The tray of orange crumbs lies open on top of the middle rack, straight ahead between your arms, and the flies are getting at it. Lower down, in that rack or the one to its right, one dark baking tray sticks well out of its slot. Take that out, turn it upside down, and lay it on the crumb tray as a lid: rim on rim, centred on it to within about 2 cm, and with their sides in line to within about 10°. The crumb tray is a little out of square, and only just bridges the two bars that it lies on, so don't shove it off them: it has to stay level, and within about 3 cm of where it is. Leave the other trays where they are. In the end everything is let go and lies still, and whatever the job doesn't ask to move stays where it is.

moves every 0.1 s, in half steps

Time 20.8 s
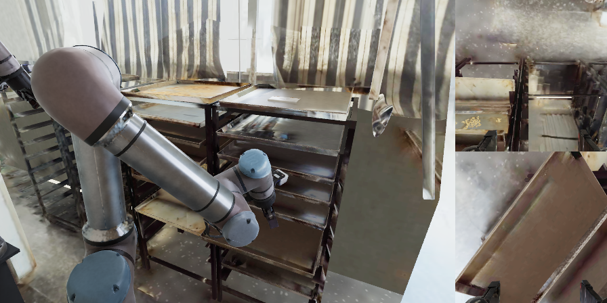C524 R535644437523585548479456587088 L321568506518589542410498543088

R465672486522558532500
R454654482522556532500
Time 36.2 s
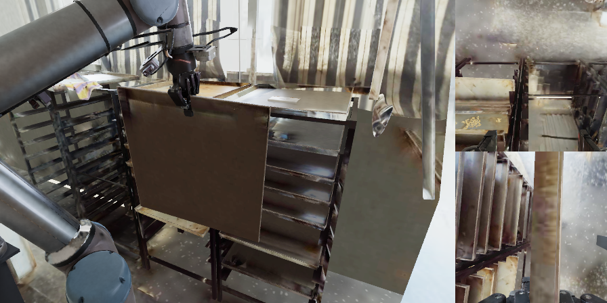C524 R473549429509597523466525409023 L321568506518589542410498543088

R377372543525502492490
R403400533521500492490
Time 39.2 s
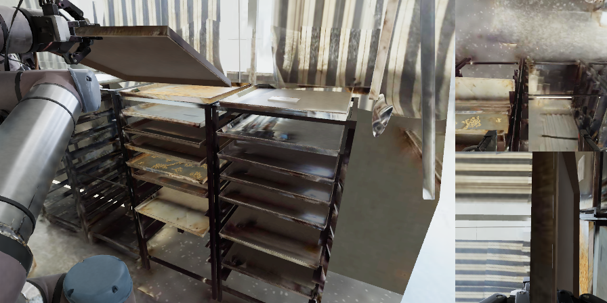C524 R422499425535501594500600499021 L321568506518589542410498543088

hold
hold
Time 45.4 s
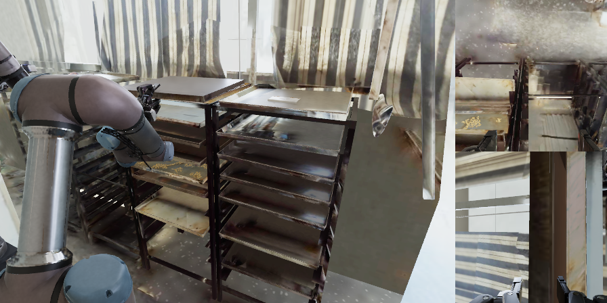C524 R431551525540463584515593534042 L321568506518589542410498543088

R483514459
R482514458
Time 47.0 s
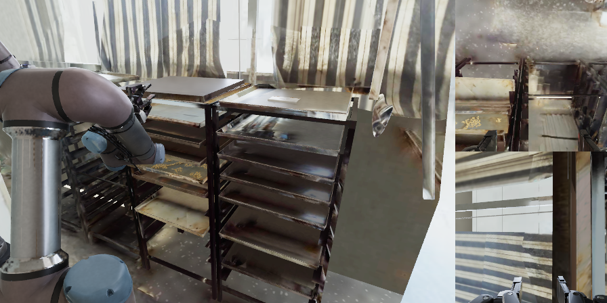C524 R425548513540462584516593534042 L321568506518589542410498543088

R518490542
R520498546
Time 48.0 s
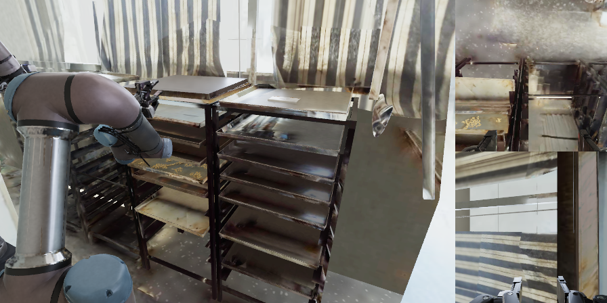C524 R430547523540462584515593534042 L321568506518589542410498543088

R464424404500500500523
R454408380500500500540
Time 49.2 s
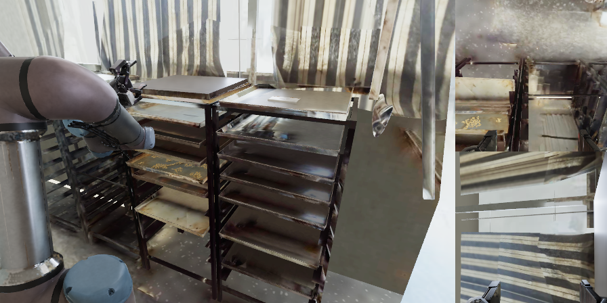C524 R421531502540462584516593534087 L321568506518589542410498543088

R503506507
R501504506
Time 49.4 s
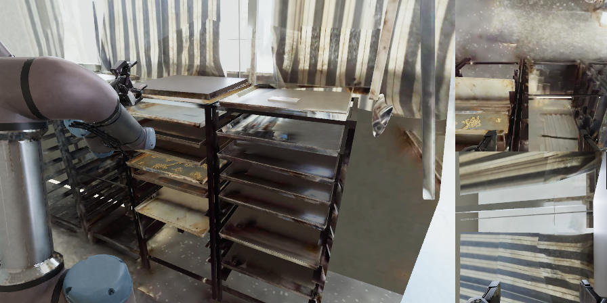C524 R422531502540463584516593534087 L321568506518589542410498543088

hold
hold
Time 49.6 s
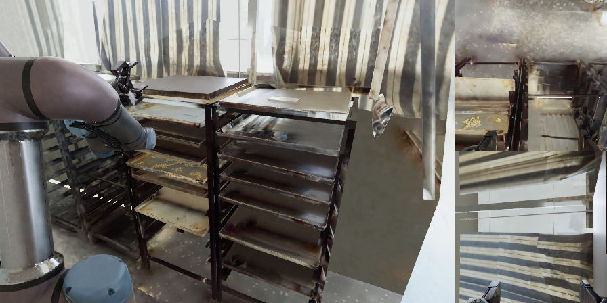C524 R422531503540462584516593534087 L321568506518589542410498543088

hold
hold
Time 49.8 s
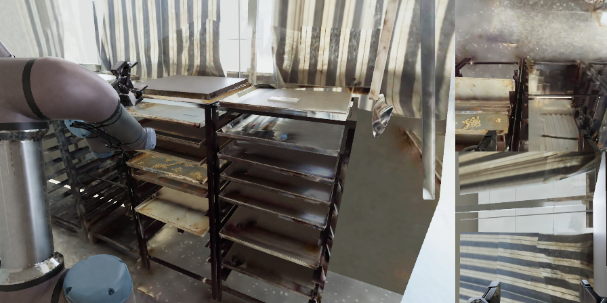C524 R422532503540462584516593534087 L321568506518589542410498543088

hold
hold
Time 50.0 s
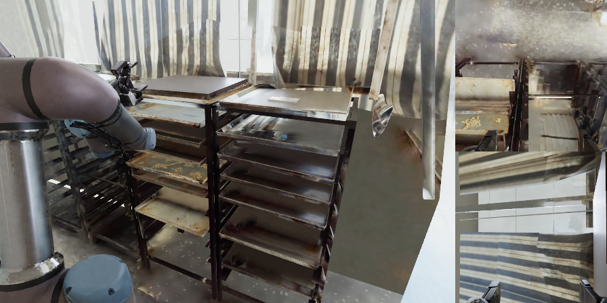C524 R422532503540462584515593534087 L321568506518589542410498543088

hold
hold
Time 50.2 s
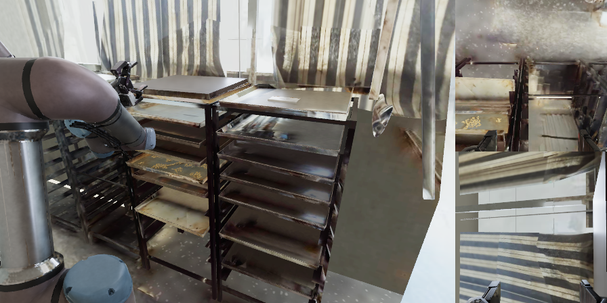C524 R422532503540462584515593534087 L321568506518589542410498543088

hold
hold
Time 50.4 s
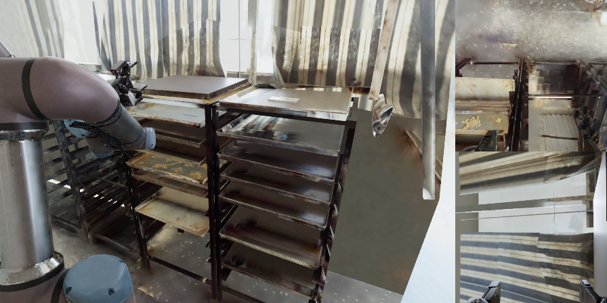C524 R422531503540462584515593534087 L321568506518589542410498543088

hold
hold
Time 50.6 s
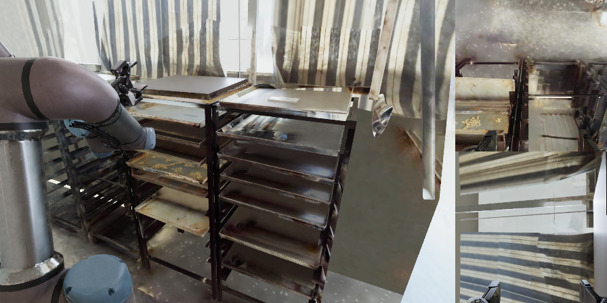C524 R422531503540462584515593534087 L321568506518589542410498543088

hold
hold
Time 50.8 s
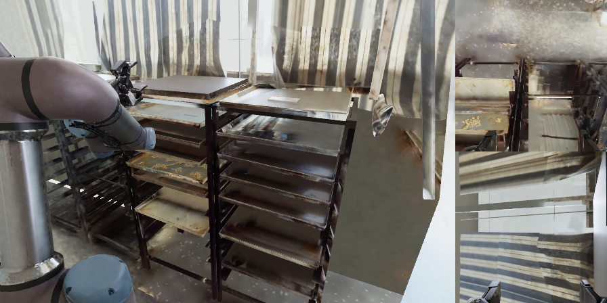C524 R422531503540462584515593534087 L321568506518589542410498543088

done
